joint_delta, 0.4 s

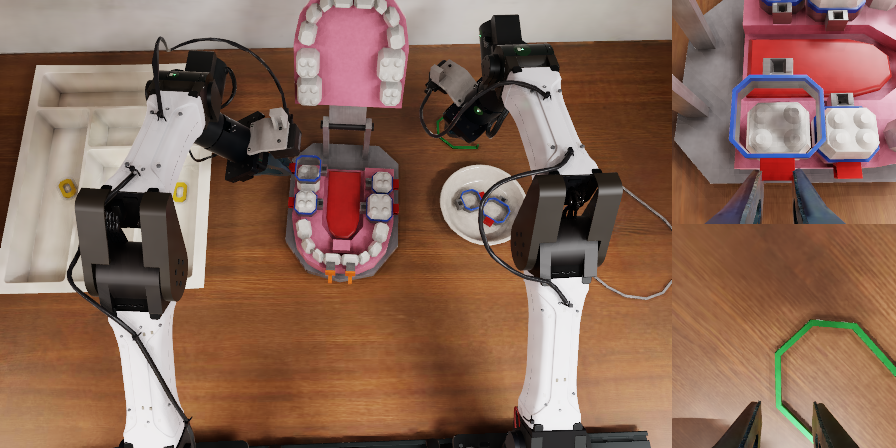R joints 1 146 133 -64 -11 -43, 545 -206 54, 20 19 -96, 71 -71 0, 25. L joints -6 135 114 -67 42 89, 451 94 94, -5 -67 -74, -100 8 0, 16. Camera 32 30 906, 36 -2 -93, -3 -100 1

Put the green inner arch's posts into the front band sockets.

R503495468525500499499 L499497478524496492485
